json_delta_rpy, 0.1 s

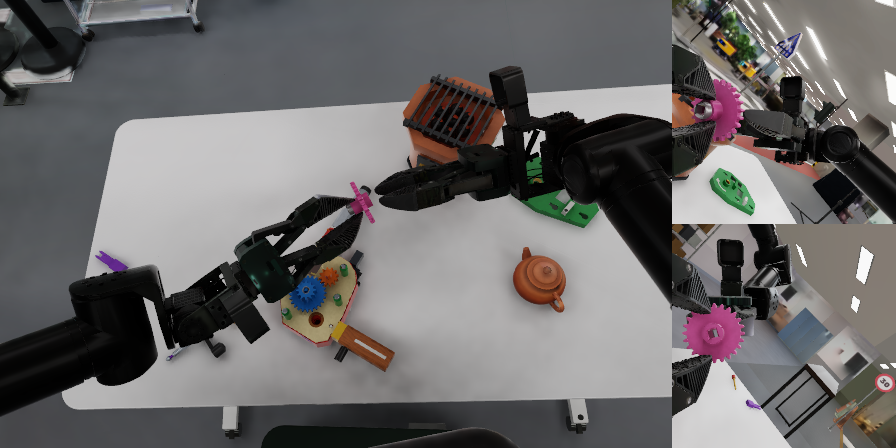R 479 -5 242, -24 97 -3, 71 15 -69, 39. L 461 40 239, 59 -81 0, -58 -43 -69, 21. Camera 155 -3 854, 42 9 -90, 3 -100 -9

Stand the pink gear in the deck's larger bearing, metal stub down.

{"right": {"position": {"x": -0.8, "y": 2.2, "z": 0.4}, "grip": 0.42}, "left": {"grip": 0.00}}
